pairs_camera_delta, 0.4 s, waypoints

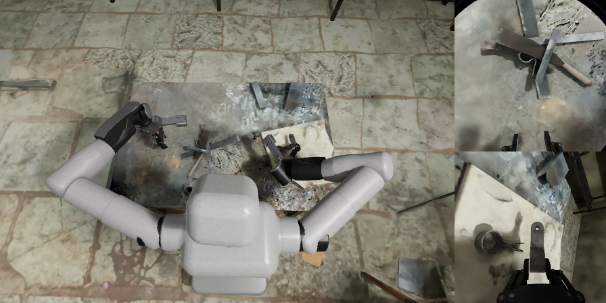R 323 -17 1140, 44 -40 81, 61 -53 -59, 25. L -298 -48 1125, 11 35 93, 15 92 -37, 45. Camera 1134, -1 -38 -92

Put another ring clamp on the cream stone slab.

R: position x=+68 y=+8 z=+22 rotation rx=+2.4 ry=+8.4 rz=-2.7 grip=-14 | L: position x=+119 y=+13 z=-5 rotation rx=+0.2 ry=-0.1 rz=+17.6 grip=-13
